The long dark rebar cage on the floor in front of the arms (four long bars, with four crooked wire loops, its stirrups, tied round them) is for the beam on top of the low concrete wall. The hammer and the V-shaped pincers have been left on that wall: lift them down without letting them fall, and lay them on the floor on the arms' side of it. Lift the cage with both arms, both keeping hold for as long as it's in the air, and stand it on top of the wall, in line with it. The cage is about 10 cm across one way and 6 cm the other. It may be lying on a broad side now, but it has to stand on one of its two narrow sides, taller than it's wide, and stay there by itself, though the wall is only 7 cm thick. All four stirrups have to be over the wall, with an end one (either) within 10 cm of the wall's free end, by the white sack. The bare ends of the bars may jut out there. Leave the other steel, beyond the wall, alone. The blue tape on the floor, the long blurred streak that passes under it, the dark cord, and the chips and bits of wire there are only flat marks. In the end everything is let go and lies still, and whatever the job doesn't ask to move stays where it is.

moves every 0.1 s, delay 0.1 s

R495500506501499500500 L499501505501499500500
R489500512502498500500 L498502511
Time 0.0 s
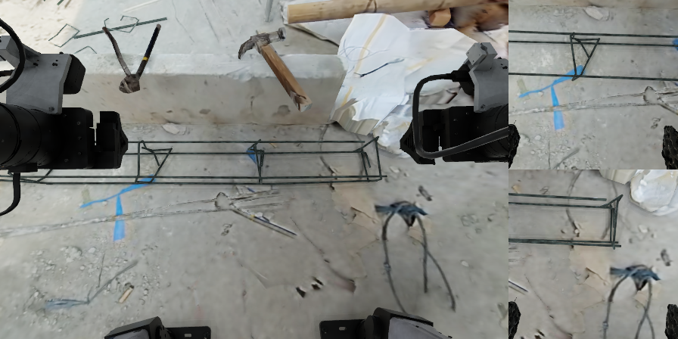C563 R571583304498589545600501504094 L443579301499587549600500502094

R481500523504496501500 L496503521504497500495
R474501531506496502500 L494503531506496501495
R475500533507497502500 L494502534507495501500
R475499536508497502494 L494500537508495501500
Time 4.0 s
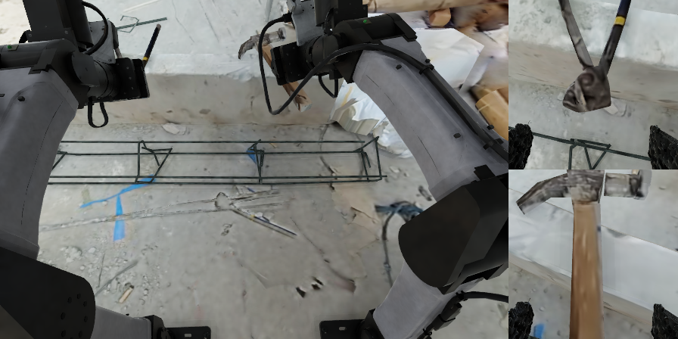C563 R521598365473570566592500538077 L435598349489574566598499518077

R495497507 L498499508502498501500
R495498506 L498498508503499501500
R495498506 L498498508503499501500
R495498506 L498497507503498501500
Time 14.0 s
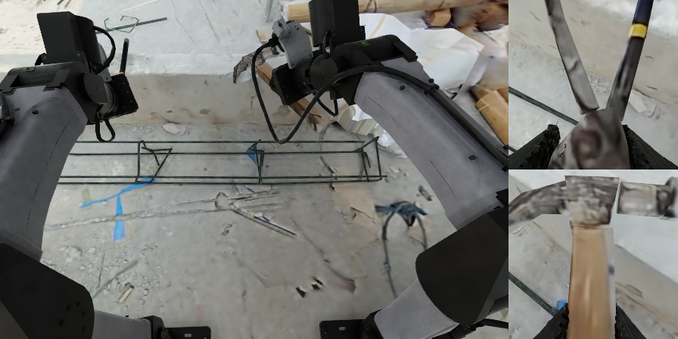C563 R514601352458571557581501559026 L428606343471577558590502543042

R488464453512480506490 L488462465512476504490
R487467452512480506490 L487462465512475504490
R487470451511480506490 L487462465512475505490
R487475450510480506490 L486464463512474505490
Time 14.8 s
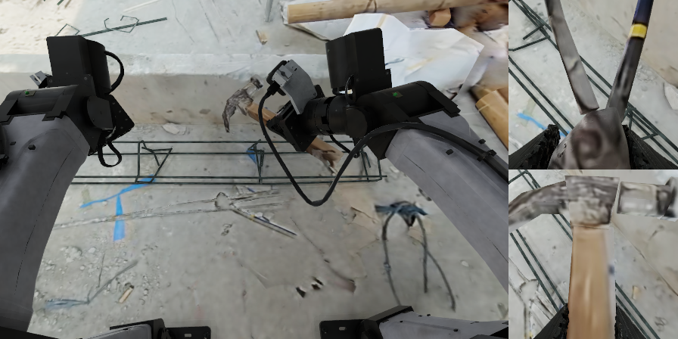C563 R511601328443569545561500579026 L424607327454577545572502570042

R489500453505484506490 L485481457509475507490
R489502455506484507490 L484486456509475507490
R489502458507484507490 L483490455509474508490
R489501460508484508490 L483493454509474508490
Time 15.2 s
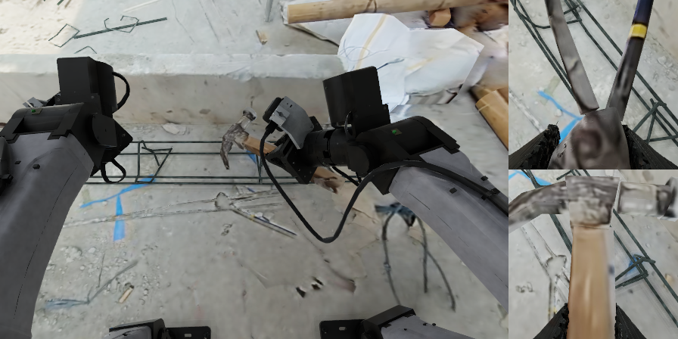C563 R511610313439571534550502587026 L422611316447577534557503582042

R488500461508484508490 L482495454508474509490
R487501461508484509490 L482496454508474510490
R487502461507484509490 L481496455508474510490
R487504460507484509490 L481497454508474511490
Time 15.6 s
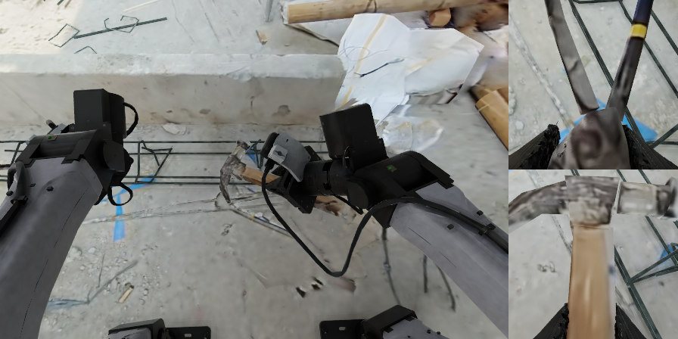C563 R510617302436572526540502592026 L421620305442578523542504591042

R487506460506485509490 L480497454507474511490
R488506461506485509490 L479497454507475512490
R488509464505486509490 L478500455506476512490
R489513467505487509490 L478504457506477513490
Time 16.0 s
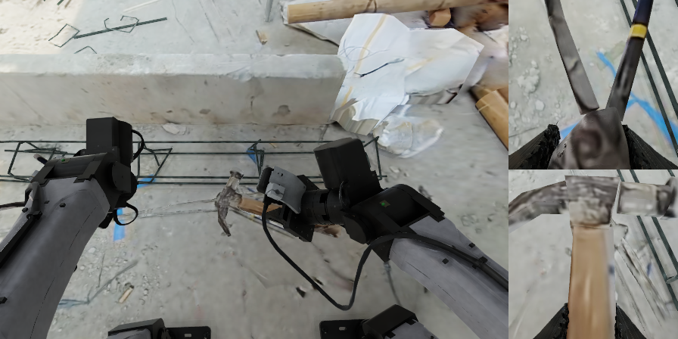C563 R509626290433572519529502596026 L420628294440579512525504597042

R489513472505489509490 L479503463506479513490
R490517477504491509490 L480506473507483514490
R489519483505492510490 L481509482508487514490
R489518488505494510490 L482511486507490514490
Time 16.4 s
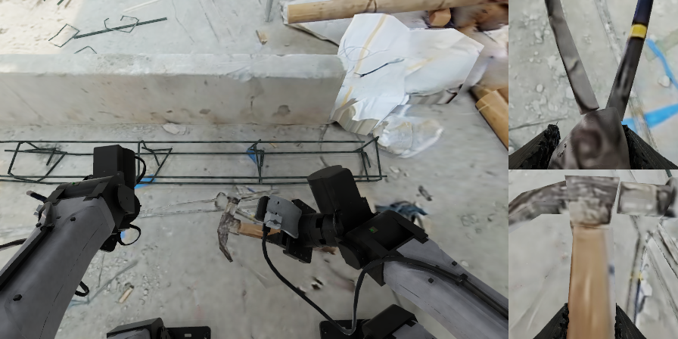C563 R509635283433573514523503597026 L418637285439579502513507599042

R489521490504494509490 L482515490506491514490
R489523493503495509490 L482517493505492514490
R489522494503496509490 L483515495505493513490
R490518494503497508490 L483509496505493513490
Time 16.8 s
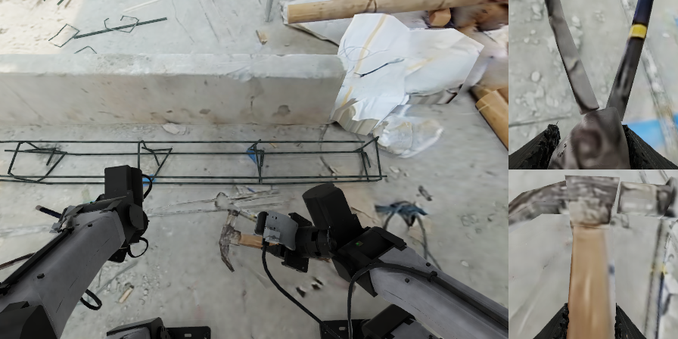C563 R509647280433573513520502598026 L418650281439579501509506599042

R490511496503497509490 L483503498506494513490
R490506499503498509490 L484500498505494513490
R491504499502498508490 L486499495503495512490
R492500497501499508490 L487497493501495510490
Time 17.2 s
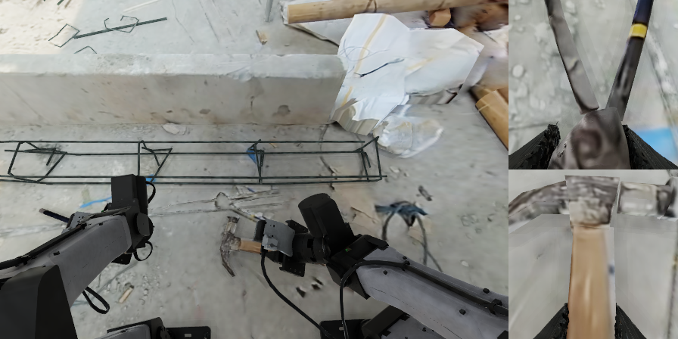C563 R508655279432572513519500598026 L417656282437577503507502600042

R494500495500499507490 L489497492501495509490
R496502492499499506490 L491498492500496508490
R496504491498499505490 L492500490499496507490
R497506490497499505490 L493503489499496506490
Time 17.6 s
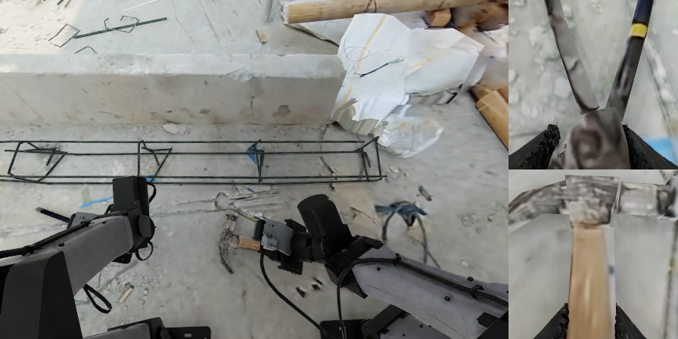C563 R508656280430570515519498598026 L416657283434575504507500600042

R498507489497499504490 L495505488498496505490
R499507488496499504490 L496506487498496504490
R500506487495499503490 L498506487498496502490
R501505486494499503490 L500507486498497501490
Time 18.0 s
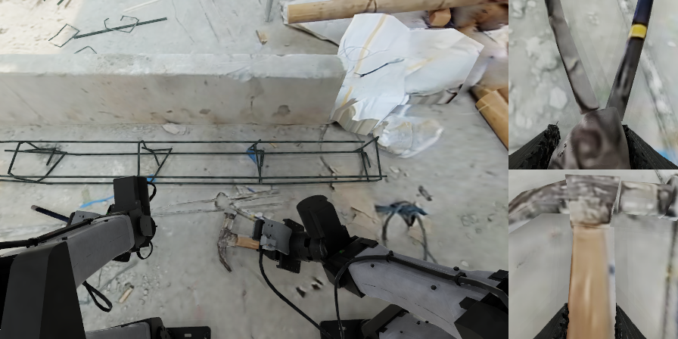C563 R507657281429569516518496598026 L414657283431572504506500600042

R502505485494499502490 L501507485498497500490
R502505485494499502490 L502507485498497500490
R502505485494499502490 L502507485497497499490
R502505485494499502490 L502507485497497499490
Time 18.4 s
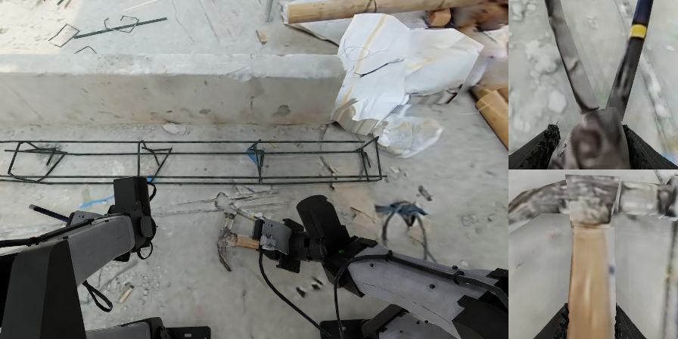C563 R506657281429568516518496598026 L413657284430571505506499600042

R502505486494499502490 L503507485497497499490
R502505486494499502490 L503507485497497499490
R502505486494499502490 L502507485497497499490
R502505486494499502490 L502507485497497499490
R502505486494499502490 L503507485497497499490
R502505486494499502490 L503507485497497499490
R502505486494499502490 L502507485497497499490
R502505486494499502530 L502507485497497499529
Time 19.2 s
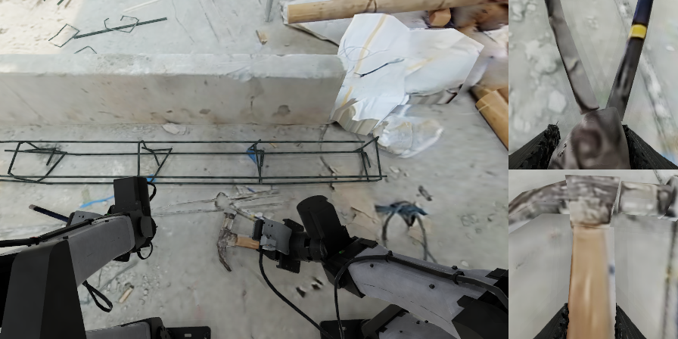C563 R506657281429568517518495598026 L413657284430571505506499600042

R502505486494499502530 L502507485497497499529
R502505486494499501524 L503507485497497499525
R505509486493500499500 L504508481495497498500
R506508489494501498500 L504508481494497498500
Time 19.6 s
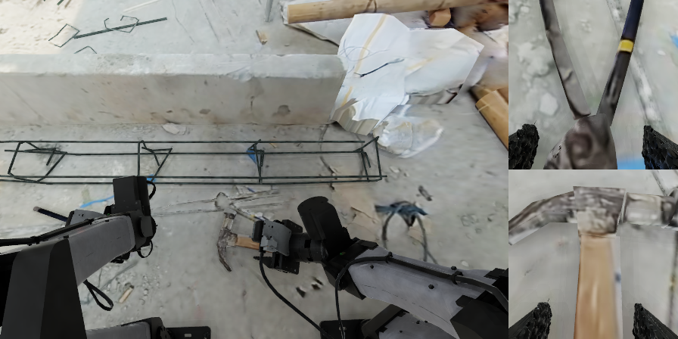C563 R505656280426565515517497599054 L413657285429570507506496600069

R506508491495501497500 L504508481494497498500
R506508492496501497500 L504508481494497498500
R506502493496501497500 L504502481494497498500
R506495493496501497500 L504496481494497498500
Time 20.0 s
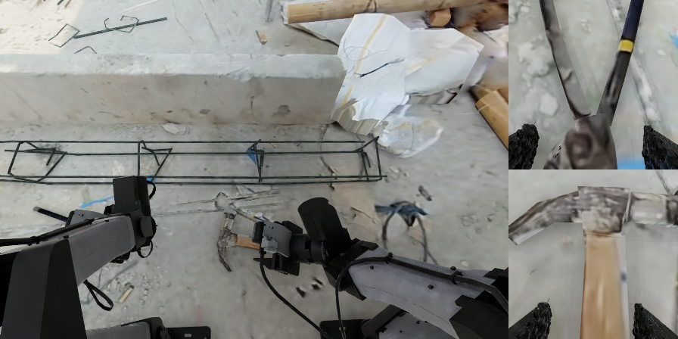C563 R505656280425565514517498599054 L413657285429570507506496600069

R509482495495503496500 L504483482494499498500
R511470497495505496500 L505470485494500497500
R519465504492510494500 L504459497495506497500
R529469509489515491500 L503453508496510497500
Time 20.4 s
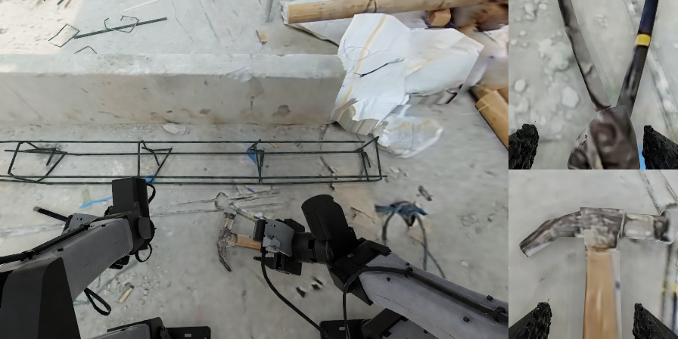C563 R505648280424563516518496598054 L415654282432573504506500600069

R540478511485520488506 L504454515494516496500
R545483509482523487506 L506457515492520495500
R548484509482524486506 L507459516491523495500
R548483509482525486500 L508459516491524495500
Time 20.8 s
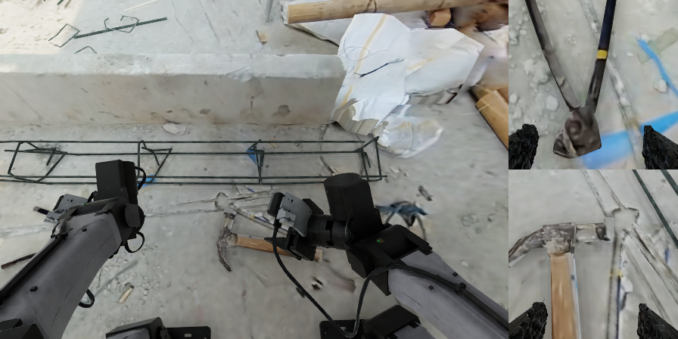C563 R513636288430566526535501594060 L416644288437577511519501598069

R548481509483525487500 L508458517492524495500
R548481509483525487500 L508457518493524495500
R549485508484525488500 L508460518494525495500
R548489508484524488500 L509463518494525495500
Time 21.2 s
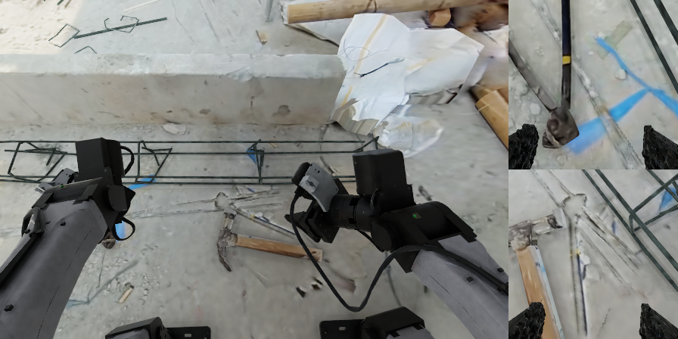C563 R524628295440573533554506584062 L418636294446582518538505592069

R537500500484518489500 L507472511495519496500
R538505500484518490500 L508477512496519496500
R541505503485520490500 L508483514495520496500
R536504502487517491500 L506485512496516497500
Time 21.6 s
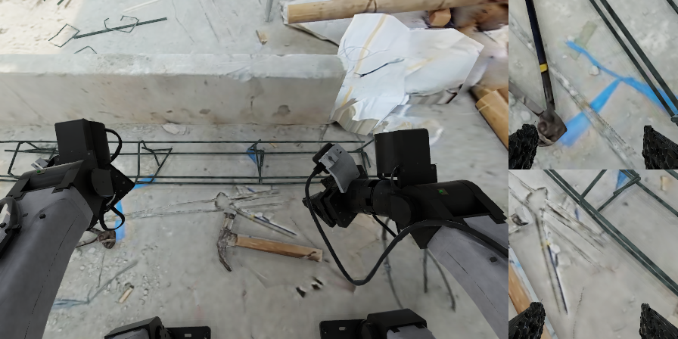C563 R535624301452579538571510570062 L421630300457587525557506582069

R537501506488518490500 L506485516496517497500
R539501507487519490500 L507485518496519496500
R535501504489517491500 L505485515498516497500
R538501505488518491500 L506485517498517497500
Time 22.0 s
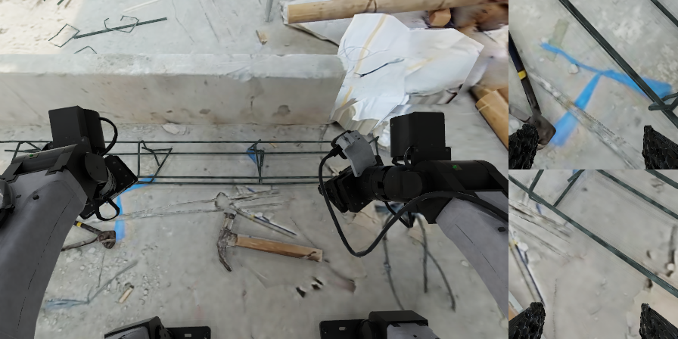C563 R544623307463584539582510556062 L423629305466590526570506571069

R540501504487520491500 L508484518497519496500
R535501503488517492500 L506484516498516497500
R537501503488519491500 L507484517498517496500
R540501503487520491500 L508485517497519496500
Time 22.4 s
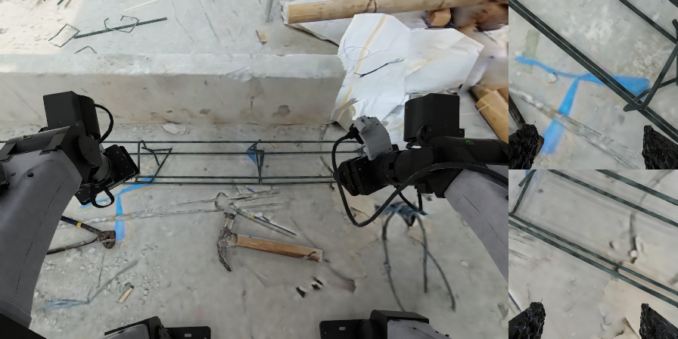C563 R553623313472587540590509542062 L425628310475593528580504560069

R535500501488517492500 L506485515498516497500
R538502503488519491500 L507485516498518496500
R540504502486520491500 L509485516497520495500
R544510505486520491500 L509490521497521495500
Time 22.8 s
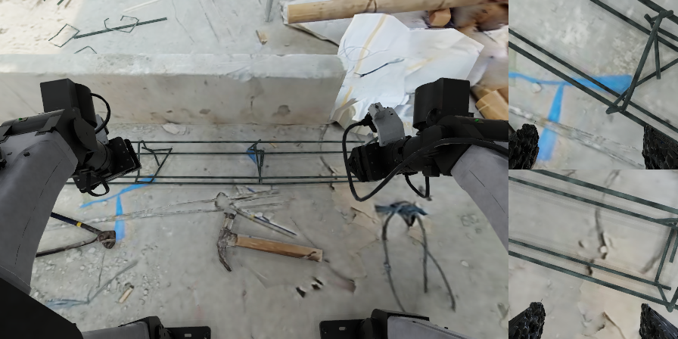C563 R561622319482590539596508527062 L427628315483595528588501547069

R543514504487519491500 L510495520498520495500
R534514496488515492500 L510497513498517496500
R528512496490512493500 L509498511499514497500
R525508497492510494500 L507497511500512497500
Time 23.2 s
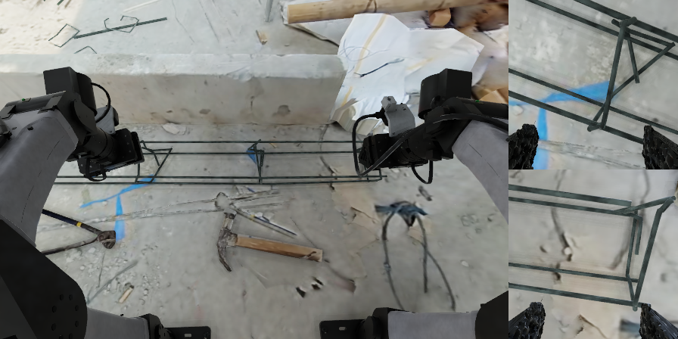C563 R570626323490593534599506513062 L429630321493596527594498534069

R524508498493509494500 L506498511500510498500
R522507498494508494500 L505497511501509498500
R520505497494506494500 L504494510501507499500
R518502497495505494500 L503491510503506500500
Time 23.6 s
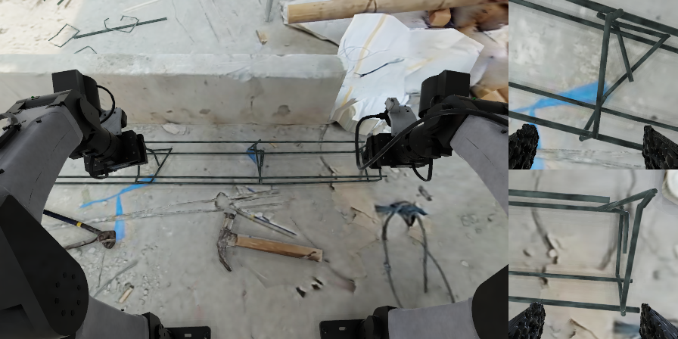C563 R574630324493595531600505506062 L431634323499597523596495526069

R518502497495505494500 L503490511503506500500
R518503497495506494500 L503491511503506500500
R518504497495506494500 L503493513503506500500
R518503496495506494500 L503492512503506500500
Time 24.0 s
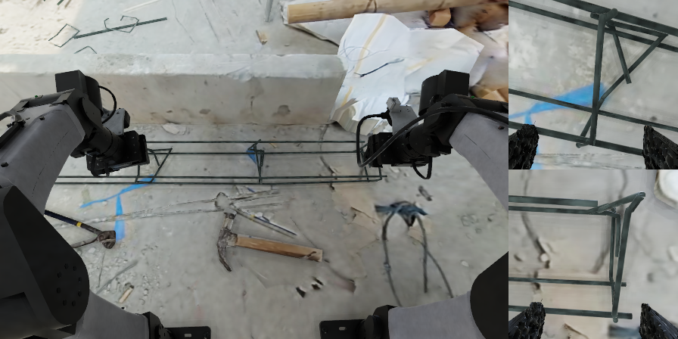C563 R576631326495595531600504504062 L431635324500597523597494523069

R516500495495505495500 L503489512504505500500
R514499494496504495500 L502486512505504501500
R513498494496503495500 L502485511505504501500
R512499492495503495500 L501485511505503501500
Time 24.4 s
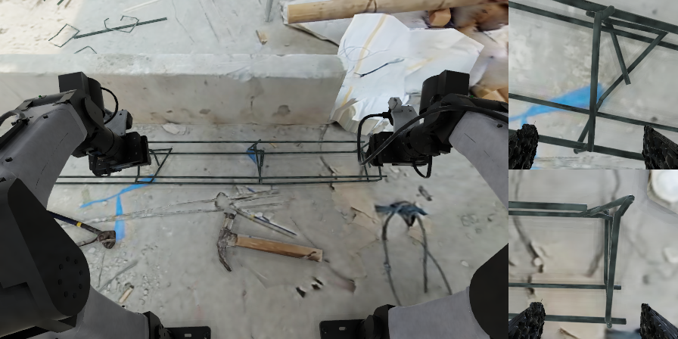C563 R577632327496595531600504502062 L432637324502598521597493522069

R511499492495503495500 L501485511505503501500
R511499491495503495500 L501485511505503501500
R511499491495503495500 L501485510505503501500
R511499491495503495500 L501485510505503501500
R511499491495503495500 L501488508504503501500
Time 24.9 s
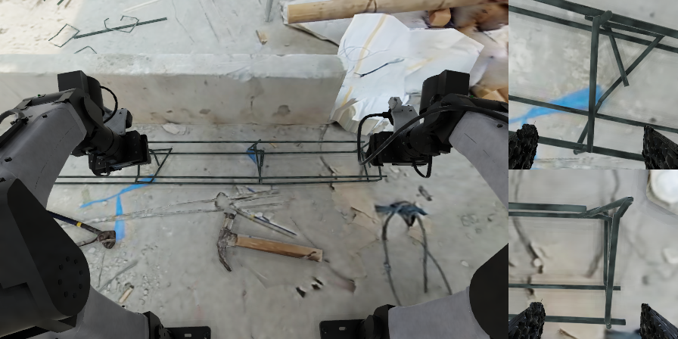C563 R577632327496595531600504502062 L432636325502597522598493521070

R511499491495503495500 L502489507503503501500
R510499492495503496500 L502490506503502501500
R507500492495502498500 L501490506503502501500
R503502492496501499500 L501490505503502501500
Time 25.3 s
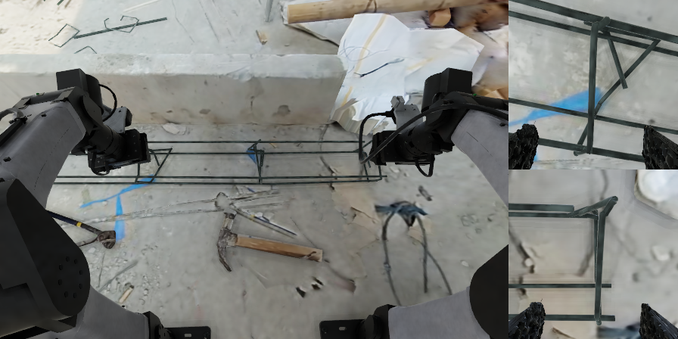C563 R580631327500595530600500500062 L431636325502597523598493520070

R501504492496501500500 L501490505503502501500
R500504492496501500500 L501491505503502501500
R500504492496500500500 L501491505503502501500
R499504492496500500500 L501490505503502501500
R499504492496500501500 L501491505503502501500
R499504493496500501500 L501490506503502501500
R499504493496500501500 L501491505503502501500
R499504493496500501500 L501490505503502501500
R499503493497500501500 L501491505503502501500
R499503494497500501500 L502491506503502501500
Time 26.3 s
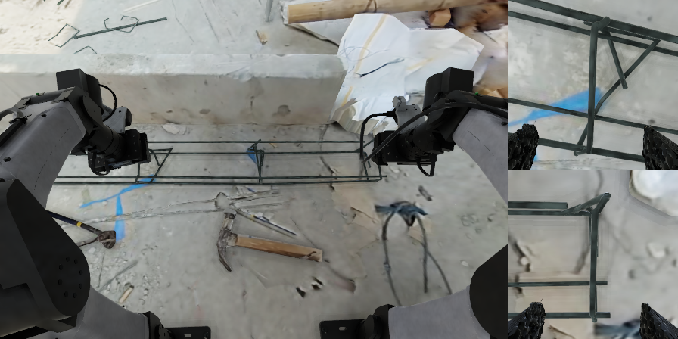C563 R580631326501596529600499499062 L431636325502597523598493520070

R499503494497500501500 L502490506503502501500
R499503494497500500500 L501491505503502501500
R499503494497500501500 L501491505503502501500
R499503494497500501500 L501490505503502501500
R499503494497500501500 L501491505503502501500
R499503494497500501500 L501490505503502501500
R499503494497500501500 L501490505503502501500
R499502494 L501491505503502501500
R499502496 L501491505503502501500
R499502497 L501490505503502501500
R499501498 L501490505503502501500
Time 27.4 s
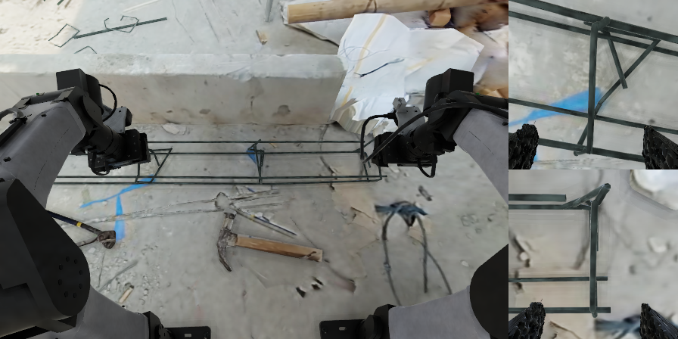C563 R581632325501596527600500499062 L431636325502597523598493520070

R499501499 L501491505503502501500
L501490505503502501500
L502491506503502501500
L502491506503502501500
L501490505503502501500
L501491505503502501500
L501491505503502501500
L501491505503502501500
R500504502 L500495508503502501492
R501509505 L499500511503502501492
R502517508500500499490 L498508515503502501486
R502522511501500499490 L498515517502502501490
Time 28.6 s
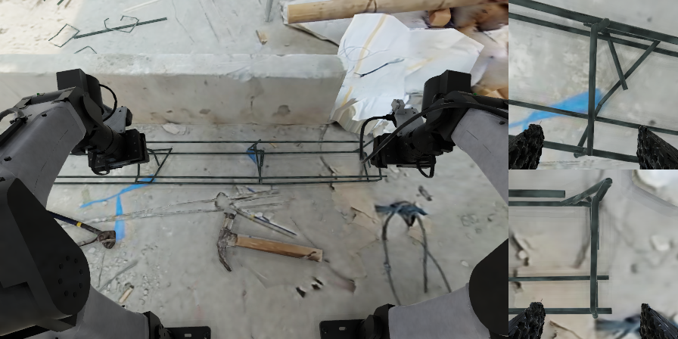C563 R580633325500597526600500499062 L431636326502597523598493520062

R502517511502500499494 L498511516503501501495
R501517509503500499490 L499510514503501501489
R500518507502500499490 L499508513504501501489
R500519506502500499494 L500510511503501501495
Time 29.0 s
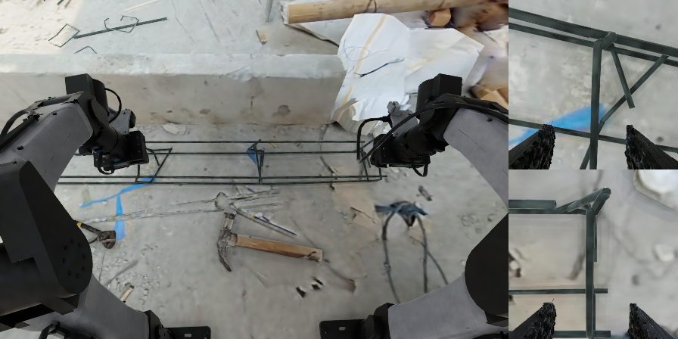C563 R581637327500597525600500499049 L431642328502597523598493520048

R499517504 L501509508
R499515503501500500495 L502509505501501501495
R499514503501500500495 L503509504501501500495
R498515503 L503511503
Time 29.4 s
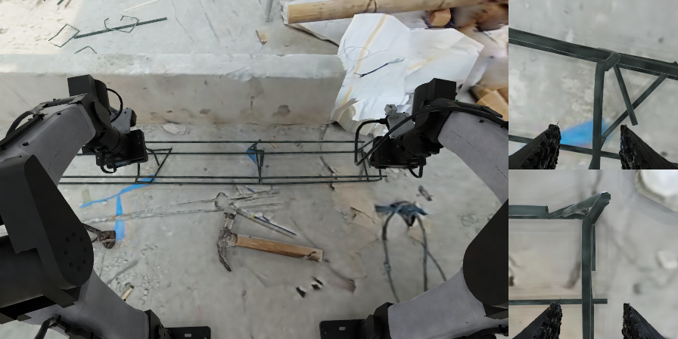C563 R581641329500597526600500499040 L430644331501597525598494520040

R498513502 L504510501
R498510500 L505508499
R498508500 L505506499
R497507499 L505505499
